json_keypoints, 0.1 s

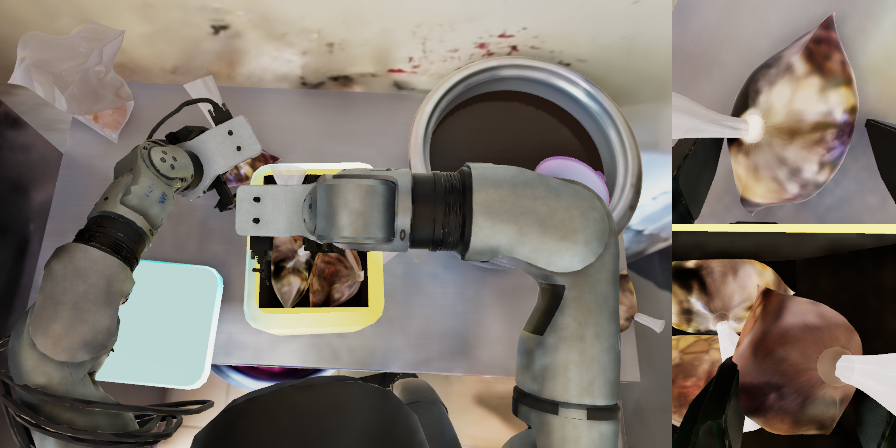R 299 -18 104, 30 14 -94, 94 -24 26, 46. L 415 81 31, 35 -38 -86, -92 -29 -25, 81. Camera 115 -7 662, 29 -6 -95, -19 -98 0
{"right": {"points": [263.3, -34.6, 217.6, 267.8, -9.8, 95.7, 329.8, -25.6, 112.8]}, "left": {"points": [373.6, 126.6, 133.3, 368.8, 66.5, 18.0, 462.2, 95.8, 43.1]}}

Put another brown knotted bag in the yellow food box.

{"right": {"points": [262.4, -34.7, 197.1, 273.3, -11.3, 77.0, 322.2, -23.7, 90.4]}, "left": {"points": [380.6, 123.7, 127.0, 377.8, 63.9, 11.3, 471.0, 93.8, 38.0]}}
